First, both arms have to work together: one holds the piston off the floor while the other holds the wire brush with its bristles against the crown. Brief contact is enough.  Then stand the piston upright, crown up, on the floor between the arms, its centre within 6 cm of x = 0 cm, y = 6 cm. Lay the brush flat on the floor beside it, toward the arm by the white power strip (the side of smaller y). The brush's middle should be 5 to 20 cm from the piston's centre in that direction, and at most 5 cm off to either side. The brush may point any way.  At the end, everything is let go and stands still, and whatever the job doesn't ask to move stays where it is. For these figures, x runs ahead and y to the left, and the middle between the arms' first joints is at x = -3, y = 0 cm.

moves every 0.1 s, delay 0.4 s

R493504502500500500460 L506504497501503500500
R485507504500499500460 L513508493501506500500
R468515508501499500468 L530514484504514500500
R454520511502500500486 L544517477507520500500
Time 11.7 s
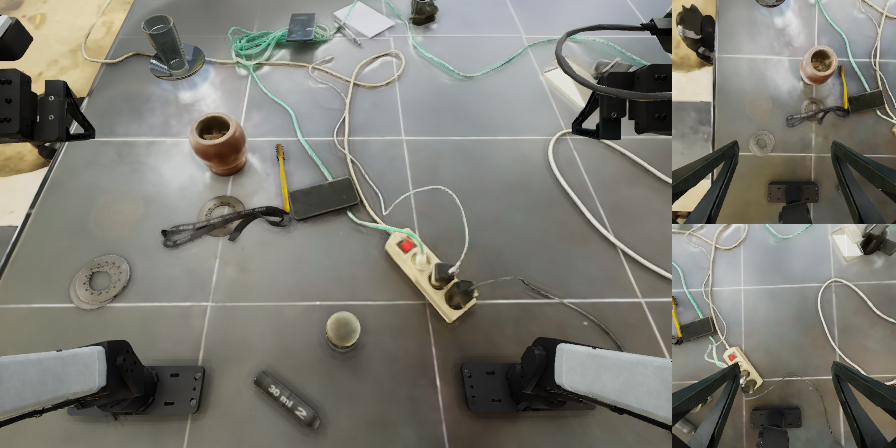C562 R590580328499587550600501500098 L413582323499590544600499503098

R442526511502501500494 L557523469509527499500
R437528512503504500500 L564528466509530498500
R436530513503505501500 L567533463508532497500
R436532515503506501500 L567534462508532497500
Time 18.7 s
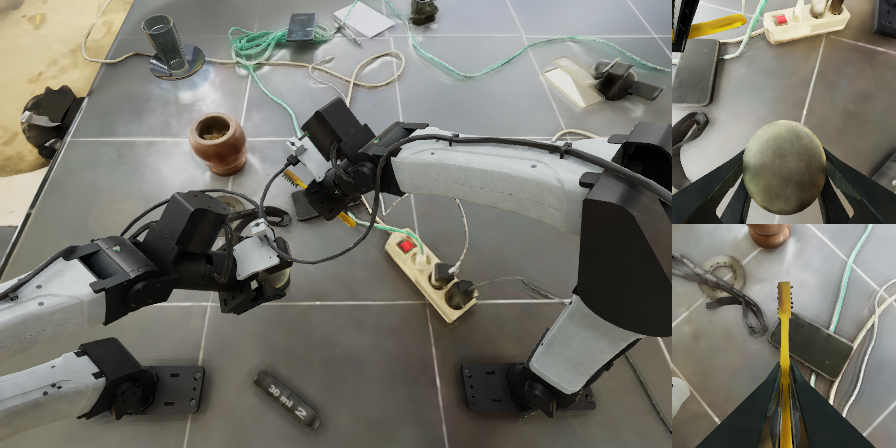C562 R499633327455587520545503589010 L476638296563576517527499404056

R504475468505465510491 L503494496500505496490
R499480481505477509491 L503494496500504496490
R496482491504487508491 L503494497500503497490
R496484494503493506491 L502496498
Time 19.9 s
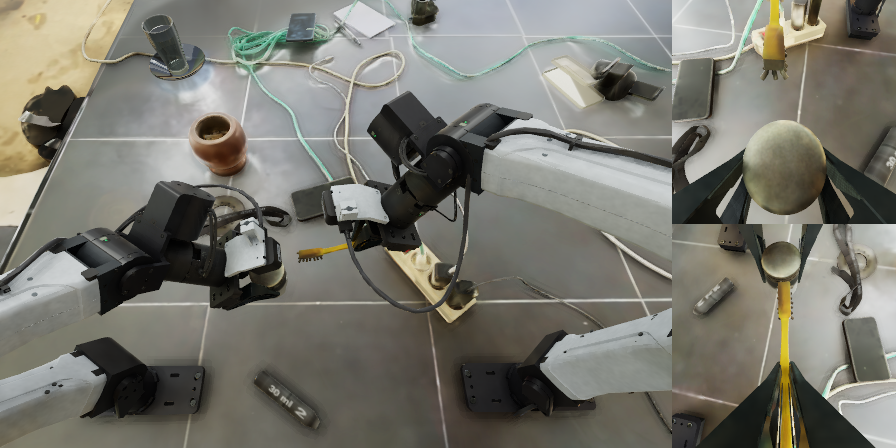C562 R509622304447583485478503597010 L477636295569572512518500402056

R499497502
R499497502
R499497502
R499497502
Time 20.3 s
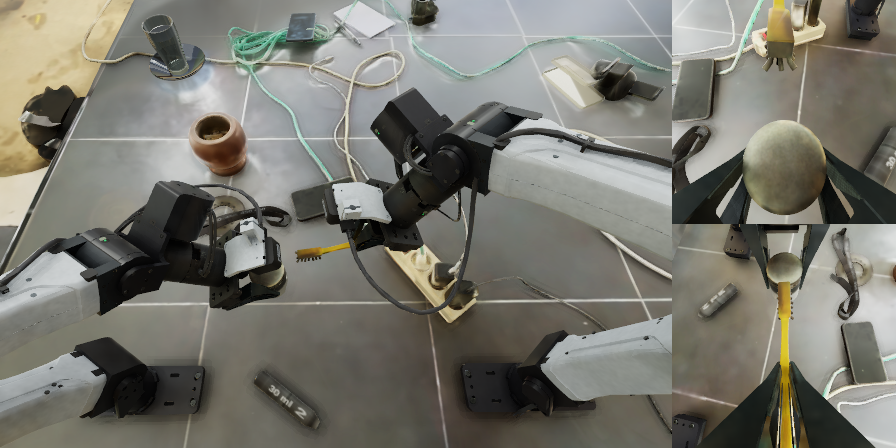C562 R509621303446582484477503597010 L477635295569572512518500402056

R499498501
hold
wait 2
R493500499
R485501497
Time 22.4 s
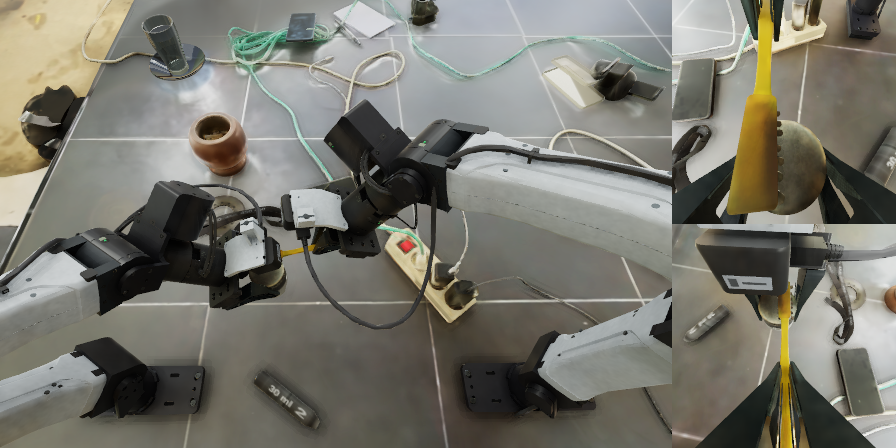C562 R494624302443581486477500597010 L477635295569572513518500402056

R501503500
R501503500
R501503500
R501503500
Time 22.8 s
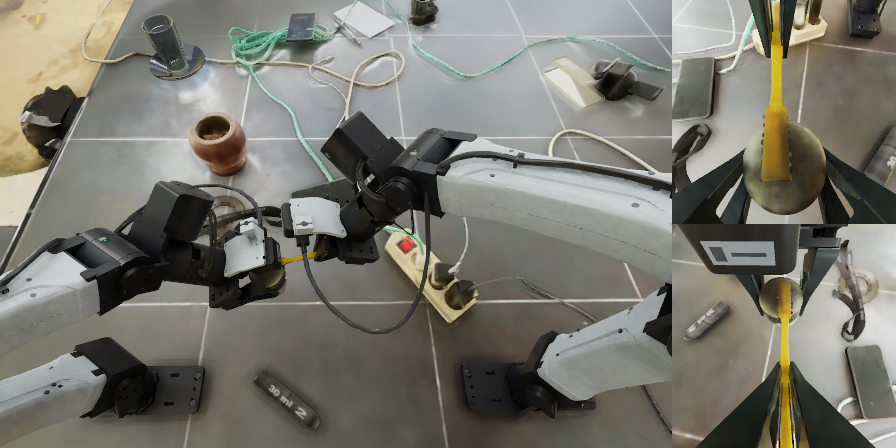C562 R494626301444582486478502598010 L477636295568572513518500402056

R501502499
R501502499
R501502499
R501502499
R501502500
R501502500
R501502499
R501502500
R501502500
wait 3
R508497501 L503500496500498499490
R514493503 L504500492500496499490
R529492495501505500491 L508503476500488499490
R542492486502511500491 L512505463500480500490
R546506471504523500491 L515513448498469500490
R540519461504533500491 L513522447497458501490
R533530452502539500491 L500538471497455503490
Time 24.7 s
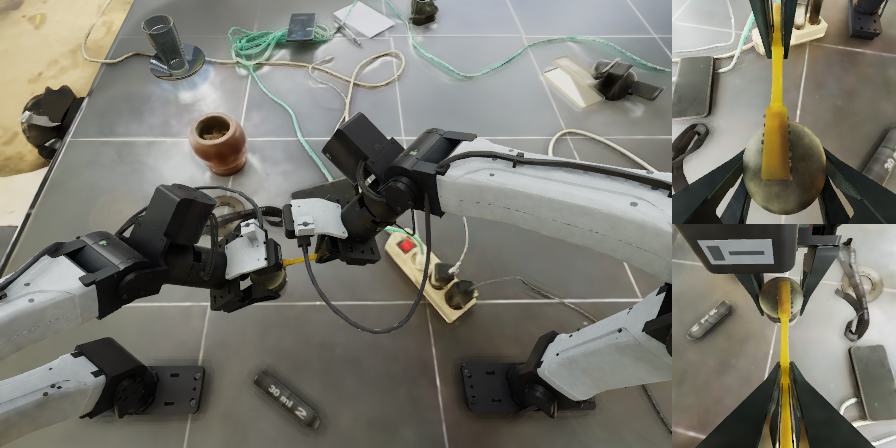C562 R499627297445582483478506597010 L480635289569571516520502402056

R526529450501542502491 L488550501501454504490
R518530468500539504491 L481547522505462505490
R512531485500536505491 L478536525507473504490
R503523502500527506491 L481520523508483503490
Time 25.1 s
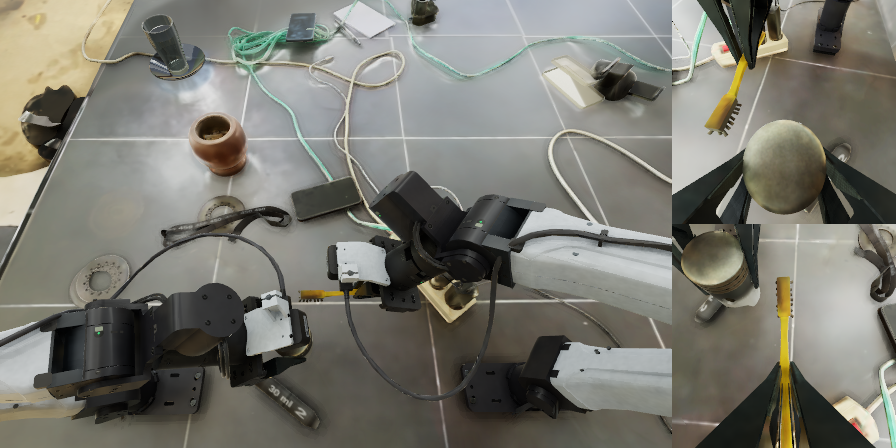C562 R513637282447585497497502600010 L491636264570570517528495404056

R498514507500519506491 L482515517507489505490
R493502509501512506491 L483513514507492505490
R491494506501506506491 L483513513507494505490
R494493503500504505491 L483513513508494506490
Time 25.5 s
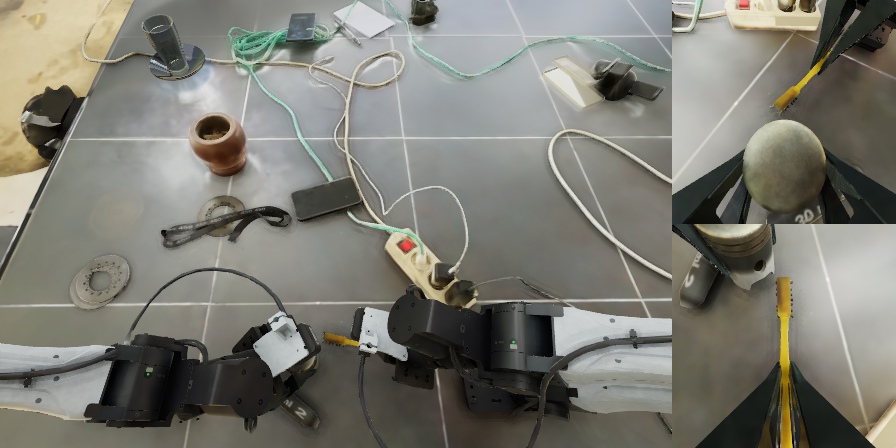C562 R520653270450586512524500597010 L491646266561572533553494415056

R494493502500503504491 L483513512508495506490
R495493502500502504491 L487509511507496505540
R494493502500502504491 L491505509505496503540
R494493502500502504536 L494503507504497502534
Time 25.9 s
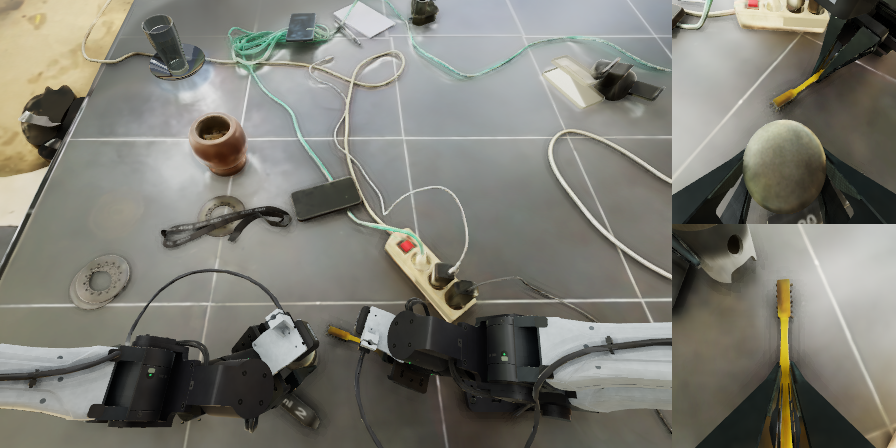C562 R520655272449585517532500595010 L490647267560572535555495417056

R495493502500501504536 L495503504502499502505
R494492501500501504523 L493497498
R492491502500500504500 L491490494
R492483502500500504500 L485471486
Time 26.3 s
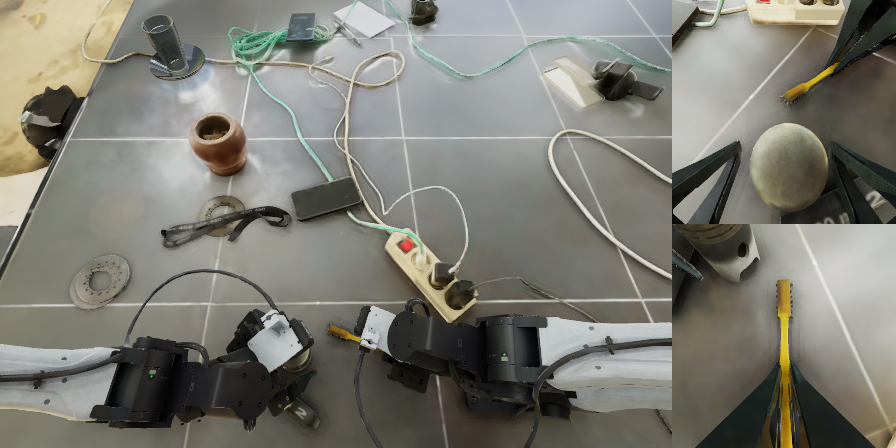C562 R520655272450585517533500594021 L487649270557571541558501419096

R493476501500500504500 L482455481499499496500
R492456501500500504500 L488441480498497490500
R488438502501500505500 L492437481497495487500
R486429503501500507500 L496451487497494488500
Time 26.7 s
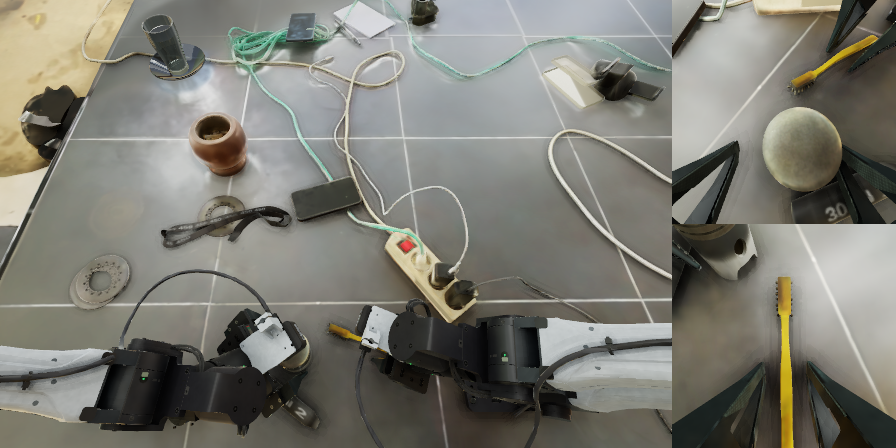C562 R521655272449585517533500594044 L480650268550576542556508417098

R488431503501500507500 L501464492496493489500
R491449502501500506500 L503477497496494491500
R492464502501499506500 L504484498497496494500
R495479502501500504500 L505487498497497495500
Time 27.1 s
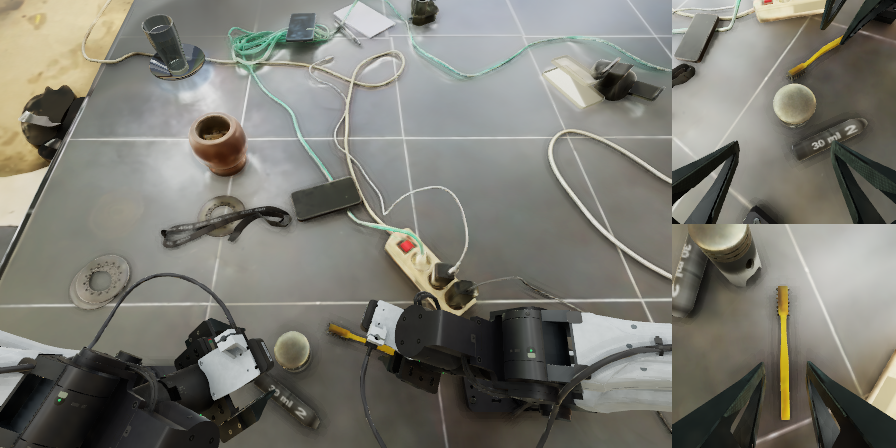C562 R522639272451585517534500594044 L473634261554574541554508416098

R495485501 L505488498497499496500
R494486501 L504489498498499497500
R495486501 L504489497498500497500
R495487502 L503491498498500497500
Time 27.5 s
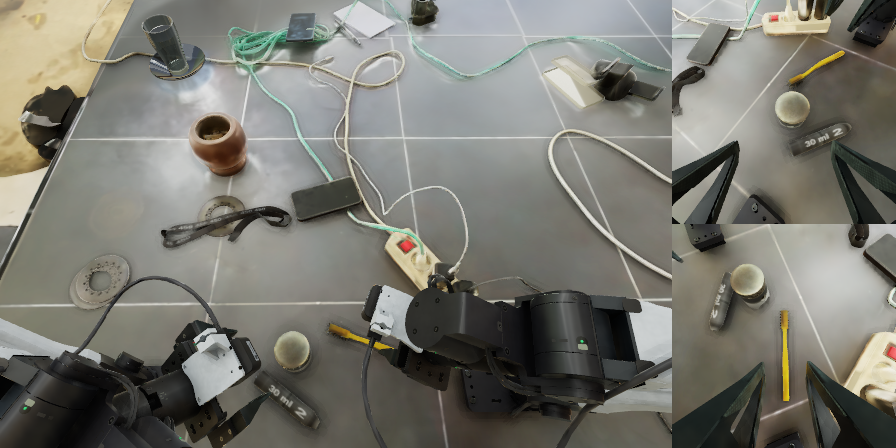C562 R521632272449584518534501594044 L472632261555572543558505418098

R495487502 L502495499
R495489502 L501498499
R498494501
R499497500
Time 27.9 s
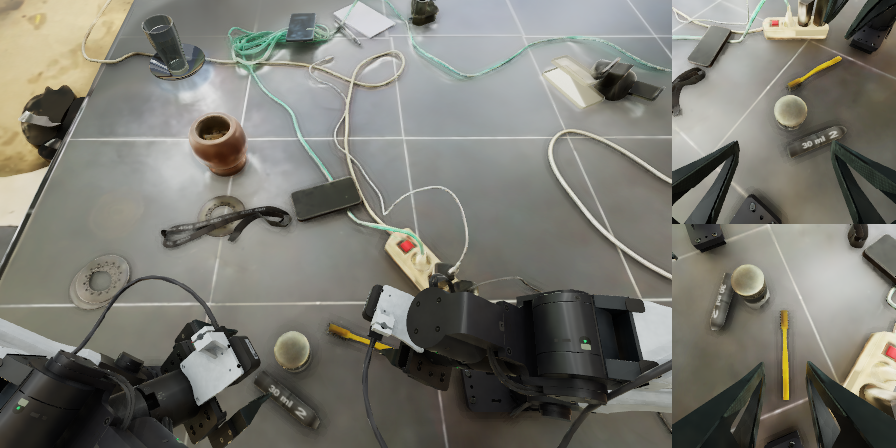C562 R521631272449584518534501594044 L473630261556571542558502419098

R500499500
hold
hold
hold
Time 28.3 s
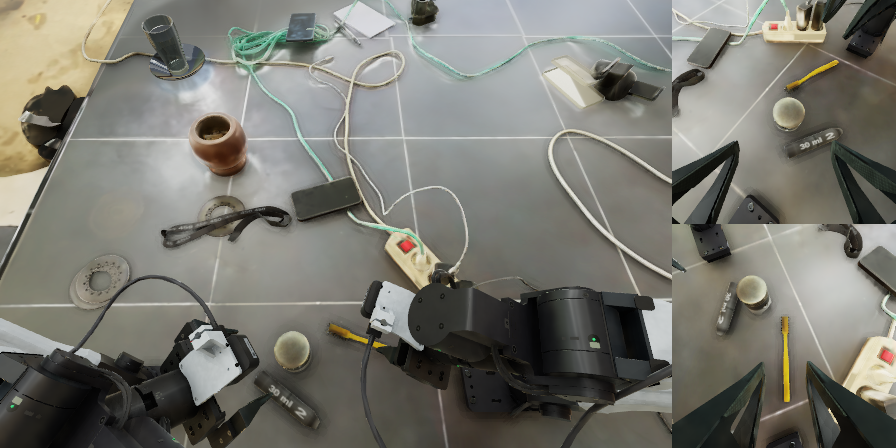C562 R520628272447583518534501594044 L474629261557571542558501419098

hold
hold
hold
hold
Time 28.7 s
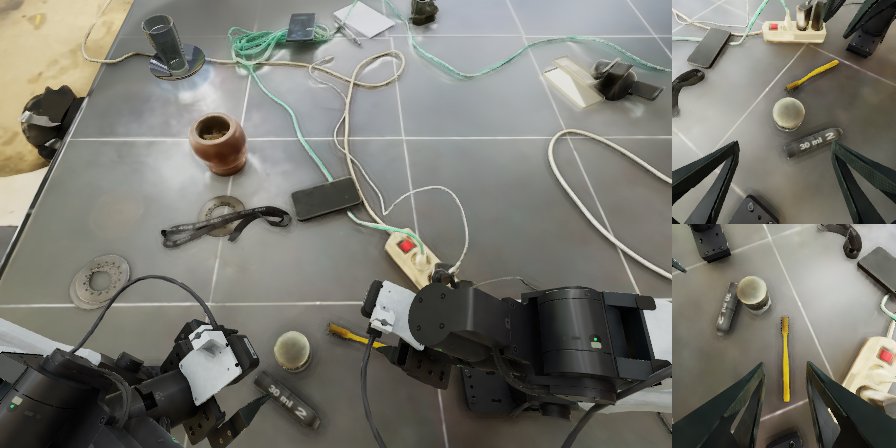C562 R520628272447583518534501594044 L474629261557571542558501419098

hold
hold
hold
hold
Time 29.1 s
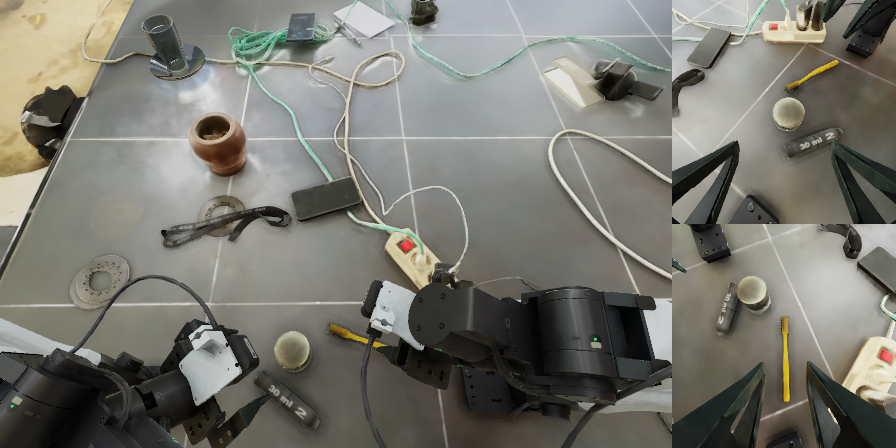C562 R520628272447583518534501594044 L474629261557571542558501419098

hold
hold
hold
hold
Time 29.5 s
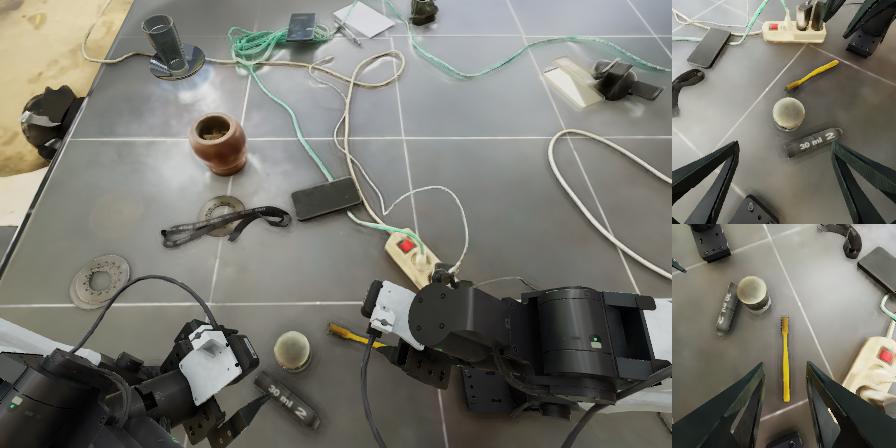C562 R520628272447583518534501594044 L474629261557571542558501419098

done
